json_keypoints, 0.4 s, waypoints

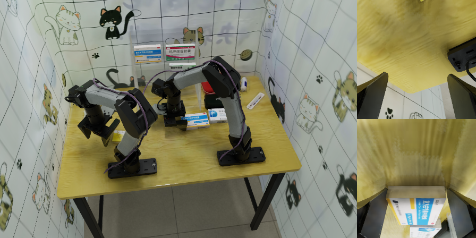R 224 -6 15, 0 0 -100, 100 2 0, 86. L 99 358 103, 7 -5 -100, -59 -81 0, 87. Camera -692 134 1069, 66 -9 -74, -13 -99 0
{"right": {"points": [224.7, -6.3, 135.2, 171.1, -7.0, 15.3, 277.6, -5.1, 15.0]}, "left": {"points": [90.6, 364.6, 223.0, 67.2, 315.3, 103.6, 130.1, 401.3, 103.3]}}

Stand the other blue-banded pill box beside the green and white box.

{"right": {"points": [221.1, -9.8, 134.1, 175.0, -10.7, 13.9, 268.2, -8.8, 14.3]}, "left": {"points": [90.8, 364.8, 223.0, 67.3, 315.3, 103.6, 130.5, 401.6, 103.3]}}
